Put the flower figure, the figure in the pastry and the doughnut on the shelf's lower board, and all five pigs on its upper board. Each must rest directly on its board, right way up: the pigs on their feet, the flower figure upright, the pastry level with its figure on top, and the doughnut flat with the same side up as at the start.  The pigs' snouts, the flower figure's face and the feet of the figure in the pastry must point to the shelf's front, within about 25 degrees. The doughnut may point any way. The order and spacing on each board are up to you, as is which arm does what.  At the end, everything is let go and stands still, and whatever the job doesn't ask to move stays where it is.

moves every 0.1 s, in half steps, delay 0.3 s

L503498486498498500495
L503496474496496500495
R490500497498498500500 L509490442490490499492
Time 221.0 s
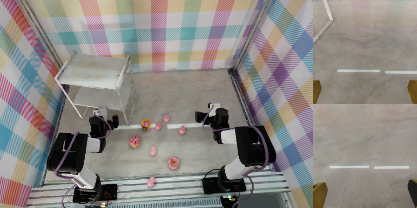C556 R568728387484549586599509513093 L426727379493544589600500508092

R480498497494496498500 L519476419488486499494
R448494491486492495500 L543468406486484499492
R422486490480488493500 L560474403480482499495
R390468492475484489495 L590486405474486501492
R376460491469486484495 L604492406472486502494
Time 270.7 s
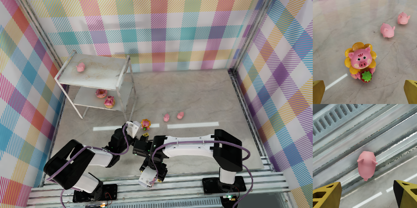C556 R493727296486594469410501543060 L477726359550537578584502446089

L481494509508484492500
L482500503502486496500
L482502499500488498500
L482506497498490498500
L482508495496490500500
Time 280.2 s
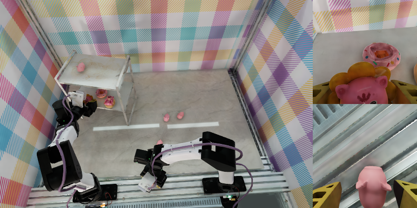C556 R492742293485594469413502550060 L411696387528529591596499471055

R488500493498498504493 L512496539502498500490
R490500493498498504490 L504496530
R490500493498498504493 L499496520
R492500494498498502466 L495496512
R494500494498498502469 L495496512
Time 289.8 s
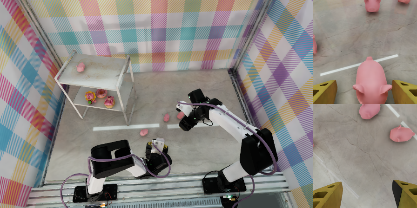C556 R542714363471591530576503565057 L500741343515546588598505481053

R598456540539582510500 L520496509502500492490
R586458539538572508500 L520498509502500492494
R562460536534554506500 L516496507502500494471
R548462533530540504500 L512496505502500496474
R530462532524526503500 L506496502500500498486
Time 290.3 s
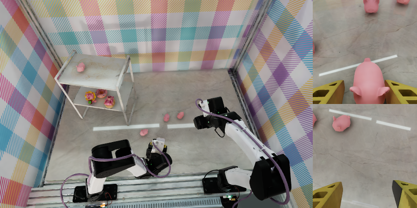C556 R559713364486585551597501525057 L501741344515545588598504481039

R520464529522518503500 L502500502500500500492
R512464527520512503500 L497496490500500500492
R511466525520510501500 L493490478500500500492
R511466525518510501500 L485458455
R511466525518508501500 L474428436502502502490
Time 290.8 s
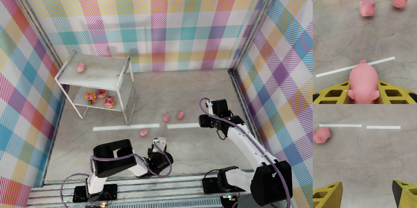C556 R564712365493583556599501512057 L502740344516544588598502481021

R509470521516506501500 L453378441504502502490
R505476516512504501500 L432354458506500504490
R501484510508502500500 L407350487505496510490
R500494506 L394362502503494518490
R500496502 L383376517501492524490
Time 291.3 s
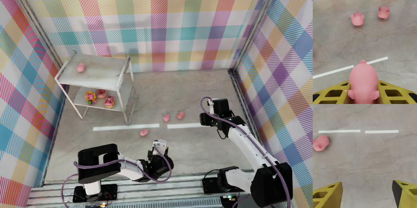C556 R565709368495579561600500508057 L504722336525542587597494475021

L382378529501492526490
L380382535499494524490
L378390535497494522490
L378398533493494520490
L380402531493496520490
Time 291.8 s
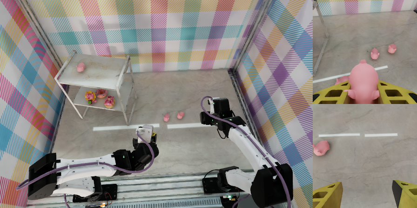C556 R565708368495578563600500508057 L485691342519537591598493482021

L384400531493496518490
L386400528493498514490
L396396530493500512490
L404396533493502510490
L423402552496506508490
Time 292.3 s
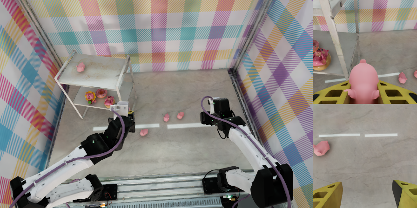C556 R565708368495578563600500508057 L458664356503537593600498497021

L442418571494510508490
L470446600492518508490
L493464620494524506490
L516488639494530504490
L526488644500532500490
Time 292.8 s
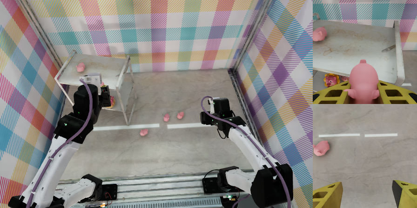C556 R565708368495578563600500508057 L439643371494535594600500506021

L534488638506530496490
L537488628510528497490
L535500594510524497490
L528506570510518497490
L522518541504514496490
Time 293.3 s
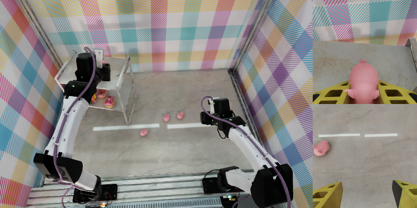C556 R565708368495578563600500508057 L439648402504543590600502495021

L518524529498510498490
L515522519496508498490
L511514513498506498490
L510498505
L510490501504504498490
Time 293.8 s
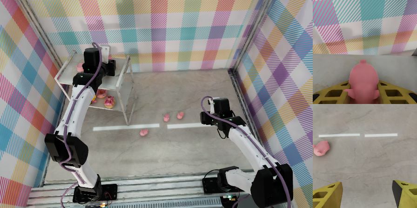C556 R565708368495578563600500508057 L441657412509547588599501489021

L510490501504504498490
L508490500504504498490
L510490501504504498490
L510490501504504498490
L508492500502504496490
L508492500
L506492500
L504494500
L502494500
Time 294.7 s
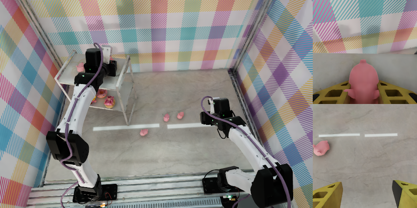C556 R565708368495578563600500508057 L442658413511547588599501487021

L502494500
L500494500
L500494500
hold
hold
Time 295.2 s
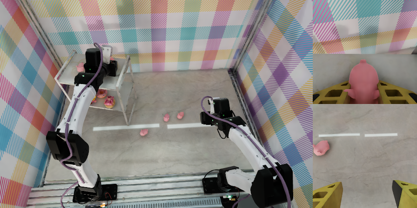C556 R565708368495578563600500508057 L443657413512546588599500486021

hold
hold
L500502500500500500514
L500502500500500500511
L500502500500500500527
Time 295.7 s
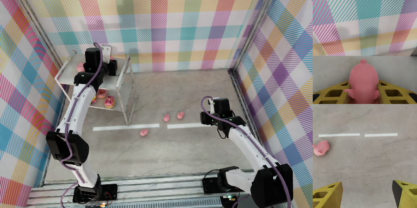C556 R565708368495578563600500508057 L443657413512546588599500486021

L500502500500500500519
L500488498504500500511
L500474498510500499500
L498442494520500497500
L499410490532500496500
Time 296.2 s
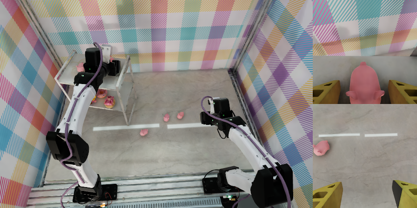C556 R565708368495578563600500508057 L443656413512545588599500486051

L498398472528502498500
L497390454522504497500
L497400406514512499500
L498416364506518500500
L500458322496526502500
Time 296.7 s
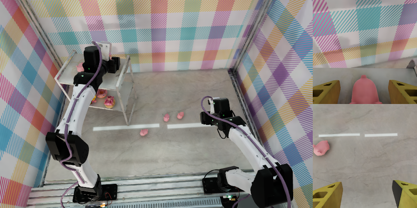C556 R565708368495578563600500508057 L443646413514535593599500485051

L501500304488530505500
L513556310479536509500
L522588321475542511500
L535626340473546511500
L542644352473548512500
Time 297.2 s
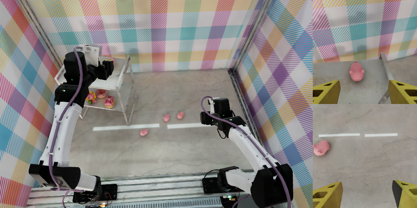C556 R565708368495578563600500508057 L443635381528531591596500471051

L549660375475548513500
L552664391479548513500
L557672415481546511500
L560672431487546511500
L563666457493544510500
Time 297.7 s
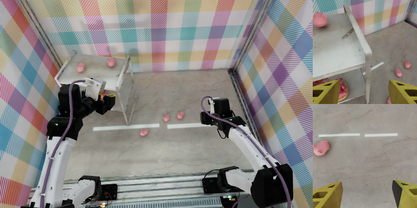C556 R565708368495578563600500508057 L450663357548545576585498447051

L559658475499540510500
L558652495504536508505
L558650509506534506505
L557648519508532506500
L555640525510530505500
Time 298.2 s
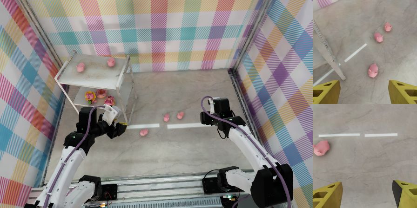C556 R565708368495578563600500508057 L461698350561556556570495429055

L551608525514524503500
L545582527518520499500
L535546520518516499500
L525528513516512499500
L516510501512508499500
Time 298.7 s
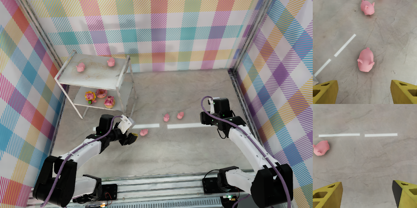C556 R565708368495578563600500508057 L470726354565561545561494421056

L508508492506506498500
L503510484
L499518480
L499522476496504504500
L499522476494504504500
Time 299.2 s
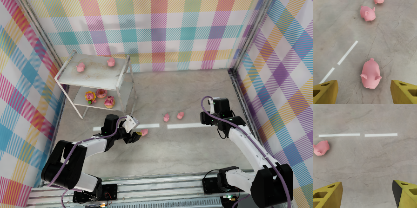C556 R565708368495578563600500508057 L473726359567556549558500419056

L499520478494504504500
L499512486
L499508490
L500506492
L500504494
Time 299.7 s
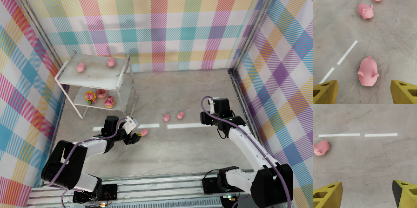C556 R565708368495578563600500508057 L473728356567557547557500418056

L500504494
L498504496
L500502496
hold
hold
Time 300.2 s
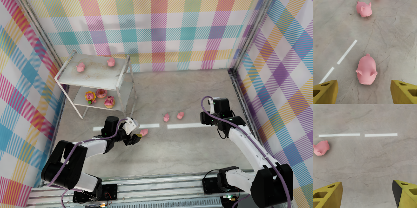C556 R565708368495578563600500508057 L473729356568557546557500418056

hold
hold
hold
L510506509502502498500
L519516513502506498500
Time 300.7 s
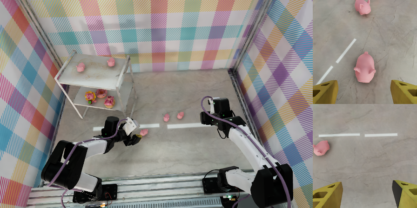C556 R565708368495578563600500508057 L473729355568558545556499417056

L533530524502506498500
L544532535506506496500
L545518547512504495500
L543504557516500493500
L531494558518496493500
L521494551516494495500
L514494543514494495500
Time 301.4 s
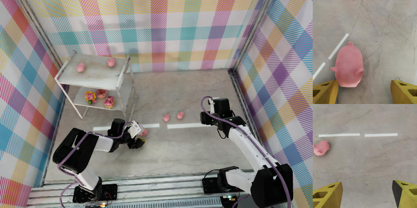C556 R565708368495578563600500508057 L479741354569562537551494414056

L508496539512492497500
L504496532510492499495
L502496530508492498495
L500496528506492500500
L500496528506492500500
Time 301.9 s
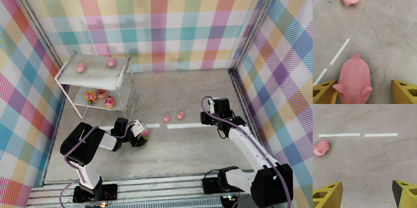C556 R565708368495578563600500508057 L482741358571558539550497413053

L499496526506492500500
L499496526506492500500
L499496524506492500494
L499496520504494500494
L499496512504496500490
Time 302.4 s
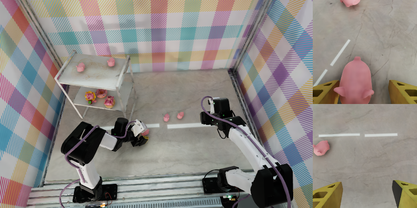C556 R565708368495578563600500508057 L482741359571558541551498414050

L500496506502498500493
L500496502502500500470
L500496500500500500474
L502498500500502500486
L502498500500502500492
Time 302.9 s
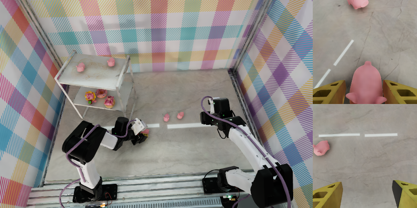C556 R565708368495578563600500508057 L482741361570557543553499415027

L490492493500500500492
L479488485500500500492
L455462473500498500490
L434436460500496498490
L426398458498490498490
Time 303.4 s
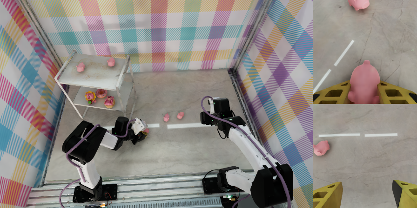C556 R565708368495578563600500508057 L481740361569557544554500416021

L432378456494486498490
L442372457488482497490
L444372465482478499490
L439372475478472499490
L431378476476466499490
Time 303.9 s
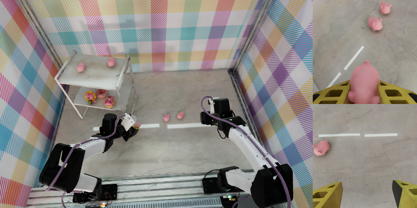C556 R565708368495578563600500508057 L469712360565549558563507423021

L423384474476462501490
L419386471478460499490
L417382475480458499490
L419378477484458497490
L420378489486456497490
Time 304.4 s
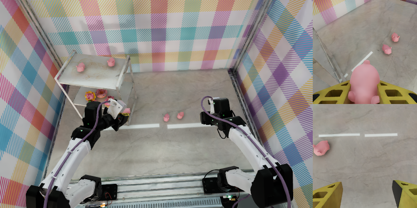C556 R565708368495578563600500508057 L458679361554547570578504437021

L420380501488456495490
L424406532486454497490
L425432558484454497490
L429466592482456499490
L427484618482456499490
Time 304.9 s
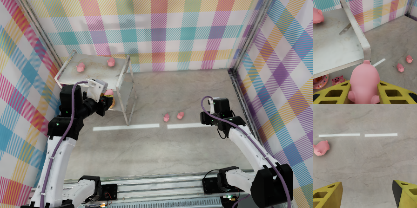C556 R565708368495578563600500508057 L445648364538542582590504457021

L435508628486460499490
L441522627488464501490
L450538597490472501490
L460536578496478502490
L469542548494486502490
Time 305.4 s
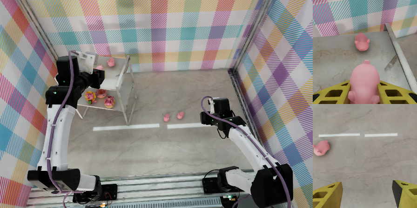C556 R565708368495578563600500508057 L435645391518550585598500479021

L476542535490490501490
L481538525490492501490
L483532517492492502490
L484516507496494502490
L484506501
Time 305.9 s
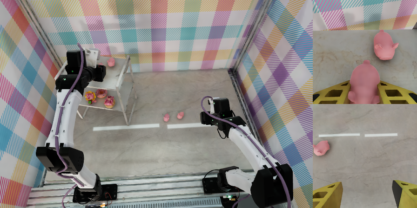C556 R565708368495578563600500508057 L433655399514556582599500484021

L486504501
L486504501
L486504501
L486504501
L486504501
L490504501
L496504500
L500504500
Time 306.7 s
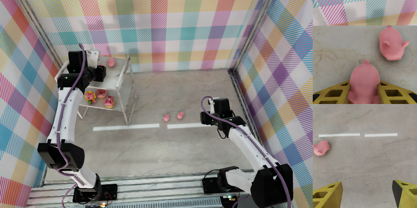C556 R565708368495578563600500508057 L431656400512557581599500486021

L500504500
L502504500
L502504500
L502504500
L500504500
hold
L500504500
L500504500
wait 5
L500502500500500500514
L500502500500500500511
L502502500500500500527
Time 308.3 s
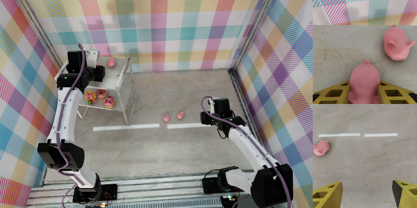C556 R565708368495578563600500508057 L430656400511557581599500487021

L500502500500500500519
L502486500506500498511
L502472500510500499500
L500438500524500499500
L500406498536500500500
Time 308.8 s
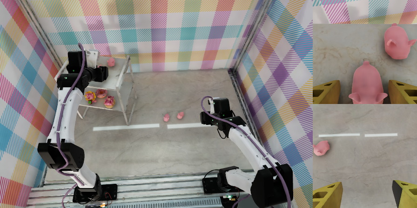C556 R565708368495578563600500508057 L430657400511558581599500487051

L507392484534500500500
L512384465530500500500
L532388424524502497500
L548390389522502497500
L573414350516506497500
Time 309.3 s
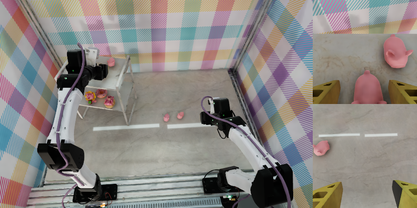C556 R565708368495578563600500508057 L430652401511552585599501487051

L582450330508506496500
L581504338498504498500
L580540354492500500500
L576580388486498501500
L573600414486494501500
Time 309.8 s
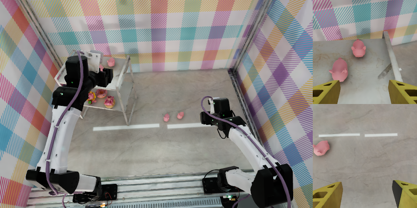C556 R565708368495578563600500508057 L446639377518542589598502479051

L567614450488490501500
L567612476494488500500
L570598506502486494500
L577590526507486490500
L586592543509486490500
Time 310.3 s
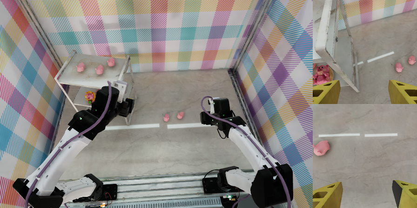C556 R565708368495578563600500508057 L468668359520557579596504472051

L593594549509486490500
L595592551511486489500
L597588552515488487500
L597590548517488485505
L598592546519490485505
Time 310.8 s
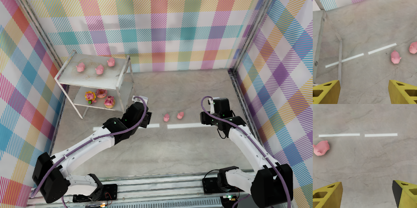C556 R565708368495578563600500508057 L484693364516562577597506475051

L596590542521490483500
L592588539521492483500
L576570536521492485500
L564552536521494485500
L548518535519494485500
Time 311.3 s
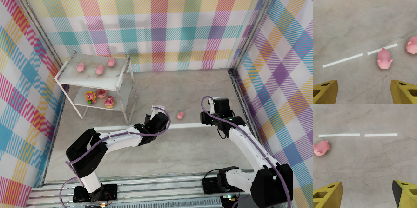C556 R565708368495578563600500508057 L503724371515559579597506477056

L540492534519494485500
L532470528517496485500
L527464524515496487500
L519466517511496491500
L517472513508496494500
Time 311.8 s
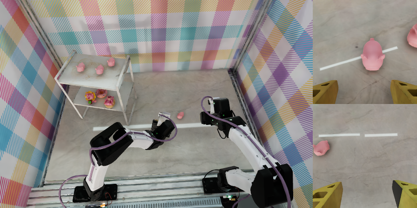C556 R565708368495578563600500508057 L508734374516555582598504479056

L515474511508496494500
L513476511508496496500
L512482507506498496500
L508492502
L504498500
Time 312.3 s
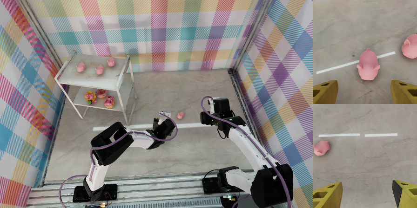C556 R565708368495578563600500508057 L509731376516552584598502480056

hold
hold
hold
hold
L505508510
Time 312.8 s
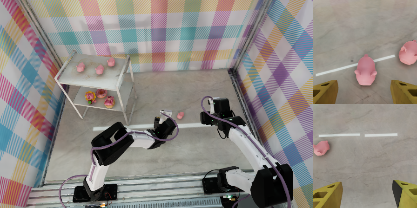C556 R565708368495578563600500508057 L510730376516551585598502480056

L507516520
L510528535
L509538545498504502500
L507538546
L503536544
L506528528498508500500
L509524519498508498500
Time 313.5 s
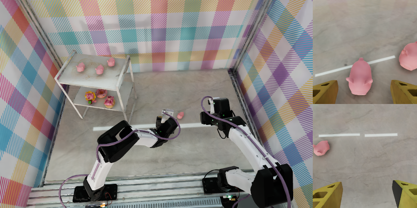C556 R565708368495578563600500508057 L512736382514551585598502482056

L509518511498508500500
L508514508498508500500
L504510506498508500495
L502506504498508500495
L502506504496508500500
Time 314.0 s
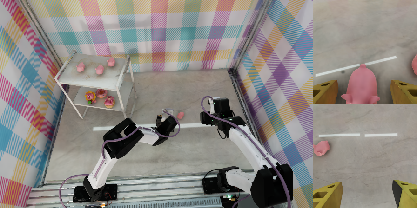C556 R565708368495578563600500508057 L513740385514550585598502482055

L500508504496508500500
L500510502496508502500
L498508502496506502500
L500506498498504502494
L500506496498502502494
